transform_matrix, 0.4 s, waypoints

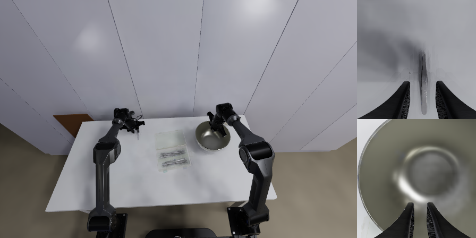R 441 -222 144, 18 4 -98, -89 -43 -18, 13. L 528 269 36, 9 -10 -99, 14 -98 11, 25. Camera -85 -7 913, 62 -1 -78, -4 -100 -1
right matrix: 0.427 -0.887 0.177 0.441 -0.903 -0.427 0.039 -0.222 0.041 -0.176 -0.983 0.144; gripper: 0.013
left matrix: 0.986 0.139 0.092 0.528 0.148 -0.984 -0.100 0.269 0.077 0.112 -0.991 0.036; gripper: 0.025

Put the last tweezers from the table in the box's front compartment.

right gripper: 0.012
left matrix: 0.988 0.139 0.068 0.532 0.146 -0.982 -0.116 0.265 0.051 0.125 -0.991 0.008
